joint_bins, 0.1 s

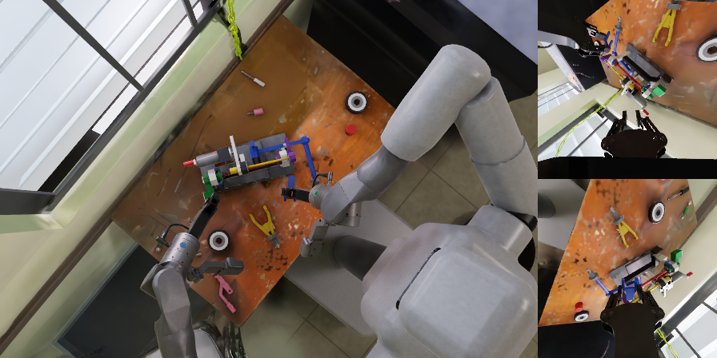R joints 119 11 -128 -121 58 49 9, 339 0 176, 39 12 -91, 74 55 39, 34. L joints -102 59 112 -92 30 -49 -11, 475 138 259, 19 -69 -70, 13 72 -68, 20. Camera 368 78 1330, 3 -6 -100, -78 -62 1

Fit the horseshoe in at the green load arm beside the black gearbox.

133 122 128 128 120 125 129 0 132 134 123 126 154 125 153 66
